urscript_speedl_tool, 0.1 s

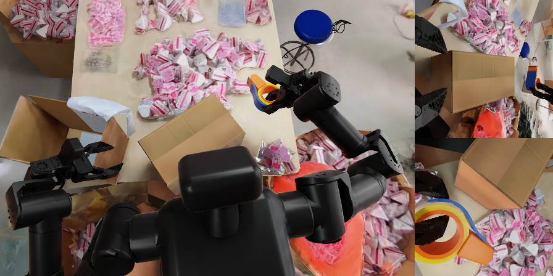R 228 995 460, -40 91 12, 34 2 94, 30. L -302 892 225, 59 70 40, 57 -1 -82, 64. Camera 1342, 0 95 31, 100 0 0

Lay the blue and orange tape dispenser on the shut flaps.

speedl(in_tool([0.203, -0.025, -0.055, 0.10, -0.03, -0.26]), a=5) # right
rq_move(255) # right
speedl(in_tool([0.000, 0.000, 0.000, 0.00, 0.00, 0.00]), a=5) # left
rq_move(83) # left
